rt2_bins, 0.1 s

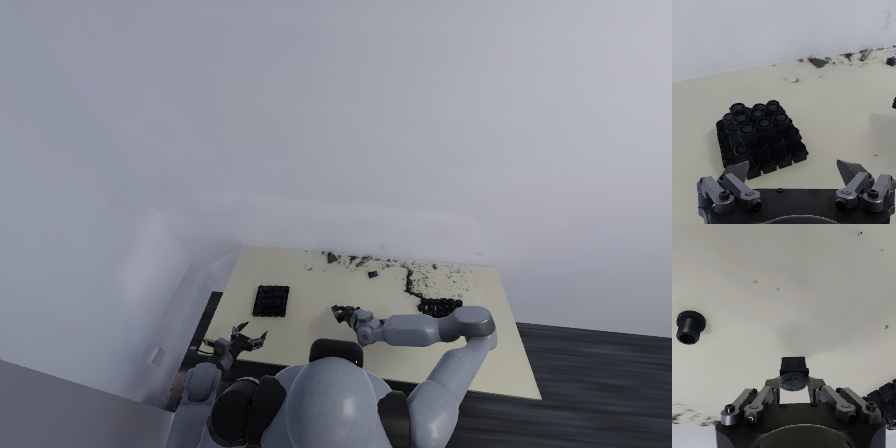R 452 12 66, 52 45 -72, -57 81 9, 28. L 300 319 163, 78 -24 -57, -30 -96 0, 90. Camera -71 4 1266, 65 4 -76, 9 -99 3

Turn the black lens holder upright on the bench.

0 128 127 126 127 120 134 194 128 128 128 128 128 128 0
